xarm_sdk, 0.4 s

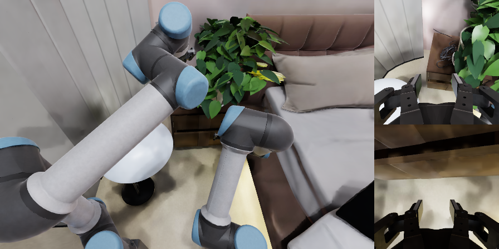R 655 -277 203, 36 29 -89, 6 -96 -29, 42. L 538 -8 843, 69 3 -73, 15 -98 11, 46. Camera -105 -23 1187, 68 -3 -73, -4 -100 0
right.set_servo_cartesian([655.1, -277.1, 202.8, -162.0, -20.9, -3.1])
right.set_gripper_position(423)
left.set_servo_cartesian([538.1, -8.4, 843.1, 171.7, -42.9, 14.5])
left.set_gripper_position(462)

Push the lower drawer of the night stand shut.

right.set_servo_cartesian([594.5, -231.2, 123.3, -161.1, -18.0, -4.2])
right.set_gripper_position(421)
left.set_servo_cartesian([538.2, -8.3, 843.3, 171.7, -42.9, 14.5])
left.set_gripper_position(463)
